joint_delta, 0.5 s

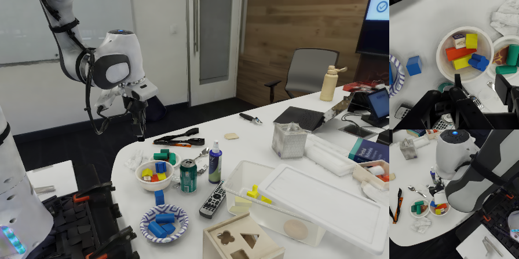R joints 9 6 21 -158 7 173 50, 371 225 242, 10 14 -99, 46 87 17, 47. Camera 142 -521 628, 46 77 -44, 86 -51 -1

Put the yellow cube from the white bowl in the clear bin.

R634719375601441612572501
